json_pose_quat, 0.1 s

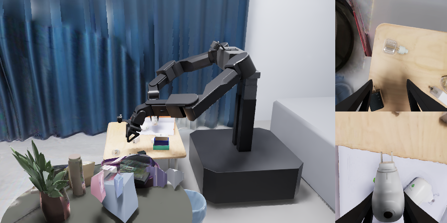R 453 -88 85, -2 17 -99, 100 1 -2, 38. L 618 208 98, 44 1 -90, 13 -99 6, 52. Camera 575 1781 824, -10 -93 -34, -99 11 0
{"right": {"position": [0.453, -0.088, 0.085], "rotation": [0.065, -0.702, -0.708, -0.052], "gripper": 0.038}, "left": {"position": [0.618, 0.208, 0.098], "rotation": [0.013, 0.972, 0.068, 0.226], "gripper": 0.052}}

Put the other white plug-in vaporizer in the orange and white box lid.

{"right": {"position": [0.476, -0.126, 0.094], "rotation": [0.060, -0.720, -0.689, -0.057], "gripper": 0.000}, "left": {"position": [0.590, 0.214, 0.091], "rotation": [0.009, 0.977, 0.104, 0.184], "gripper": 0.053}}
